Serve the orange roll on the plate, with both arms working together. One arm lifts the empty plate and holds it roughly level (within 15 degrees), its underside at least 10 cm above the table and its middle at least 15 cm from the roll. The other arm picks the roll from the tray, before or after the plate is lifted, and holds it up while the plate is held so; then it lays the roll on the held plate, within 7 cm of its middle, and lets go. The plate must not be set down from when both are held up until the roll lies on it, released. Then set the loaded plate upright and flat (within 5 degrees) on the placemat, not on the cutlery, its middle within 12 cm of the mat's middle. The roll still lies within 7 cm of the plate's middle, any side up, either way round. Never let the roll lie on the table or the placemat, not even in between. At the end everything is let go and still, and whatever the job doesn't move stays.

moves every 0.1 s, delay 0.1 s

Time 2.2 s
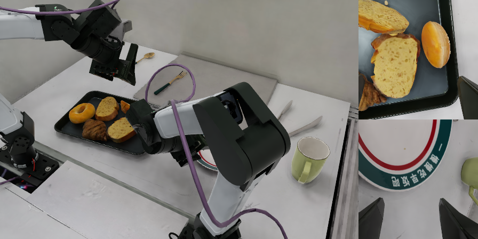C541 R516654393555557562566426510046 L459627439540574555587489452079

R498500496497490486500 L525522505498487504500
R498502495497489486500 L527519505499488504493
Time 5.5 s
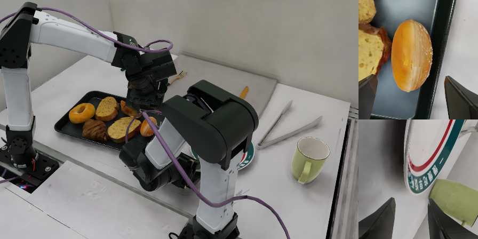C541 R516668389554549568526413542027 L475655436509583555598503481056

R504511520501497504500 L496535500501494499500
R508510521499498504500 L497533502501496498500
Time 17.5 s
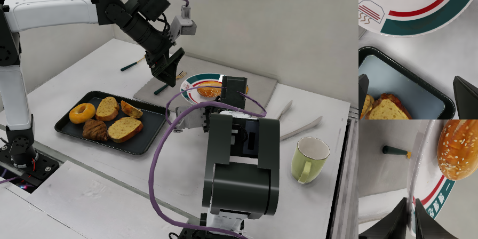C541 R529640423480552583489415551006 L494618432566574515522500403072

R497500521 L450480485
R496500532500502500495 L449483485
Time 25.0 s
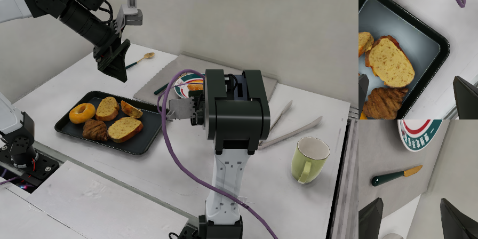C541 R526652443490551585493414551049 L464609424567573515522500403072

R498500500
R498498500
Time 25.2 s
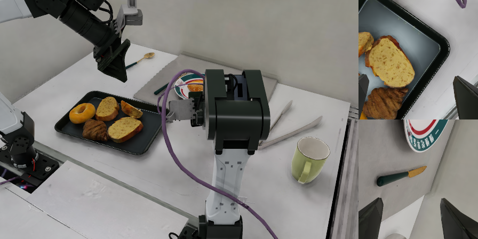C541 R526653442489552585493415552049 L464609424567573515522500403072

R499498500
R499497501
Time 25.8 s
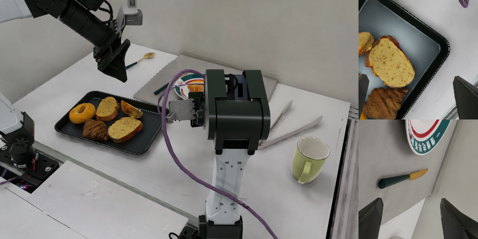C541 R525653442488553584493415552049 L464609424567573515522500403072

R500497501
R500497501
R500497501
R500498501
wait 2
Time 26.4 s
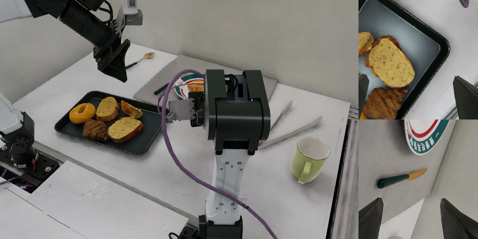C541 R525653442488552584493415552049 L464609424567573515522500403072

hold
hold
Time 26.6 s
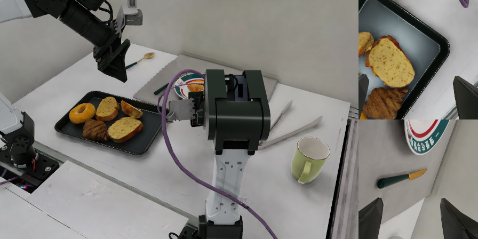C541 R525653442488552584493415552049 L464609424567573515522500403072

hold
hold
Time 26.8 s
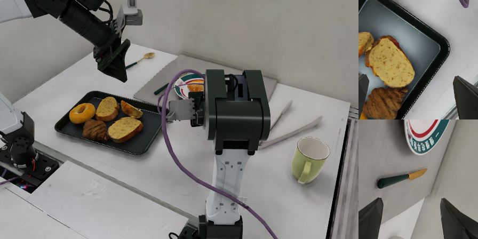C541 R525653442488552584493415552049 L464609424567573515522500403072

hold
hold
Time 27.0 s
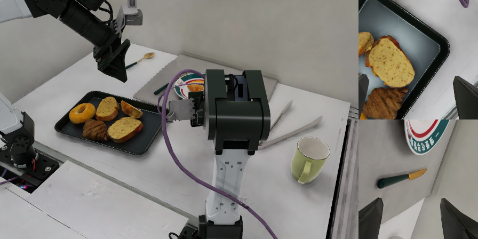C541 R525653442488552584493415552049 L464609424567573515522500403072

hold
hold
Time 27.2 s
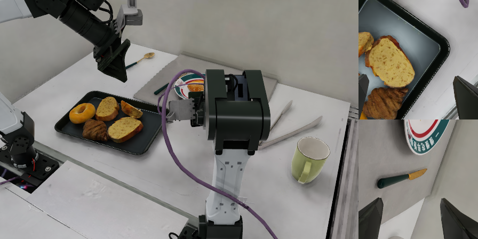C541 R525653442488552584493415552049 L464609424567573515522500403072

hold
hold
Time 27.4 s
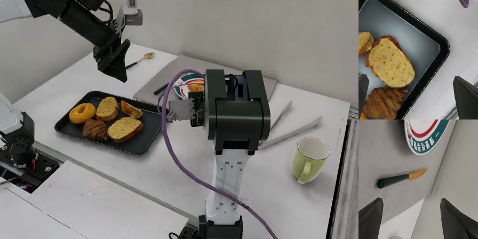C541 R525653442488552584493415552049 L464609424567573515522500403072

done
